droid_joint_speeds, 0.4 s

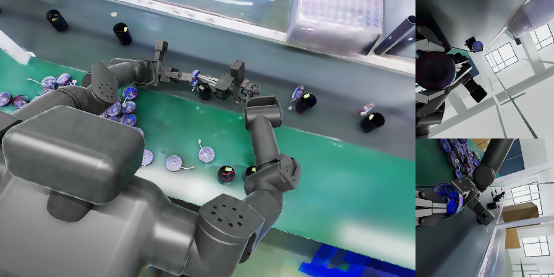R joints -39 -24 51 -57 -41 -3 57, 509 -12 87, 12 97 -19, 97 -16 -20, 2. L joints -58 4 -130 -8 141 20 -91, 499 17 91, 9 -98 20, -48 13 87, 60. Camera 54 -190 921, 28 9 -96, 34 -94 1

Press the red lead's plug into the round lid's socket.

[0.00, 0.01, 0.00, 0.00, 0.00, 0.00, -0.01, 1.00, 0.00, 0.01, 0.00, -0.01, 0.00, -0.01, 0.00, 0.82]
